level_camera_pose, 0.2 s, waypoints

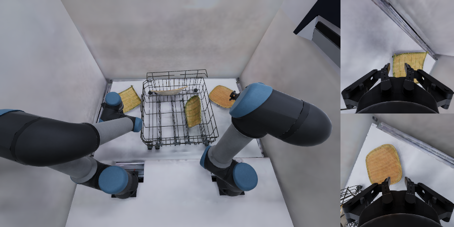R 453 832 609, -4 93 38, 55 33 -77, 45. L -365 842 555, -23 91 35, -49 -42 76, 45. Camera 934, 0 85 53, 100 1 0
R613708402496593538555533423045 L409710389477591535451458576045

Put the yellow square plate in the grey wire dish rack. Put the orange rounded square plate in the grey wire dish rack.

R615710402496593538552534422045
